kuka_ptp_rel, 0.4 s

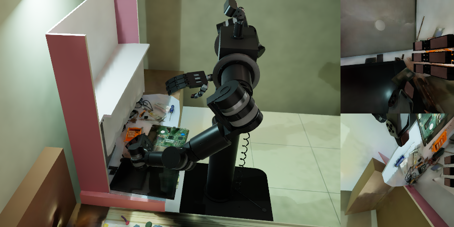R joints 68 -47 -121 -106 -136 31 130, 274 -423 177, 31 67 -67, 94 -34 9, 117, tips -36 86 166, 67 209 226, 63 236 201, 63 256 169. L joints 39 85 141 28 53 62 160, 531 123 27, -11 -30 -95, -70 70 -14, 51, tips -22 -100 154, -24 -151 165, -34 -171 140, -32 -190 112. Camera 117 1550 1361, 12 -82 -56, -99 -14 0

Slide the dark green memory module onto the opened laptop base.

R: GRIP(116.9)
L: PTP_REL {A1 1.82, A2 -5.71, A3 -0.61, A4 12.36, A5 3.17, A6 -3.40, A7 -11.14}
L: GRIP(63.5)
L: SET_thumb({thumb_x -1.7, thumb_y 1.4, thumb_z 2.4})
L: SET_index({index_x 5.8, index_y -12.1, index_z 9.5})
L: SET_middle({middle_x 9.0, middle_y -15.2, middle_z 10.7})
L: SET_ring({ring_x 8.3, ring_y -15.1, ring_z 9.9})
